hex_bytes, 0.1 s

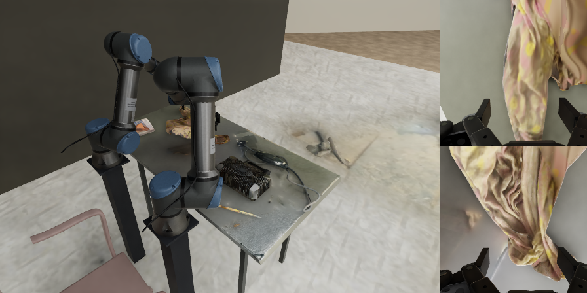R -63 845 1321, 0 100 0, 79 0 62, 81. L -202 841 1619, 0 100 1, -86 1 -51, 80. Camera 904, 0 58 81, 100 0 0

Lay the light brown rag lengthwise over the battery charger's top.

8038038168008008001477FE804812800800800147
